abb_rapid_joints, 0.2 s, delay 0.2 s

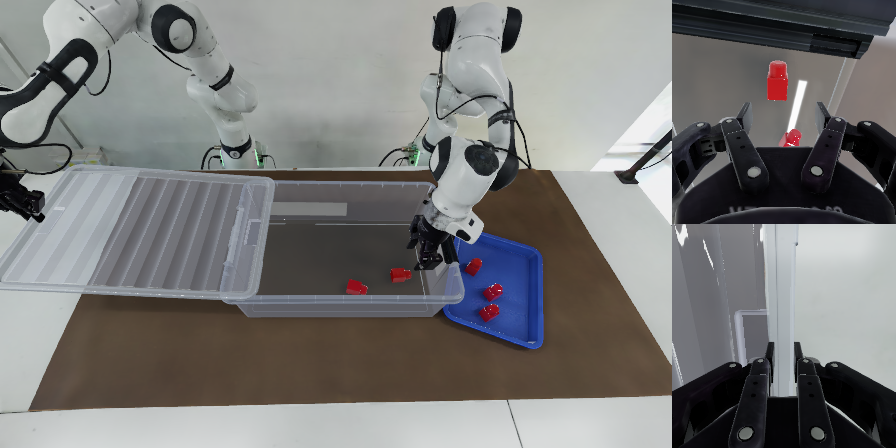R joints -19 15 -19 -92 4 109 -35, 535 -786 218, 1 -3 -100, -4 -100 3, 21. L joints -39 17 19 -102 -17 123 -106, 615 179 130, 4 -15 -99, 99 12 2, 65. Camera 1050 -68 864, -60 4 -80, 3 100 3
T_ROB_R: MoveAbsJ [-19.3,15.2,-18.8,-92.0,3.6,109.2,-34.7], vmax, fine, tool0;
T_ROB_R: g_MoveTo 20.5;
T_ROB_L: MoveAbsJ [-39.5,17.3,18.5,-102.4,-16.6,123.5,-106.1], vmax, fine, tool0;
T_ROB_L: g_MoveTo 65.4;

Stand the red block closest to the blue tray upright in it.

T_ROB_R: g_MoveTo 0.0;
T_ROB_L: MoveAbsJ [-40.5,21.0,18.7,-99.5,-14.3,123.4,-108.5], vmax, fine, tool0;
T_ROB_L: g_MoveTo 65.1;
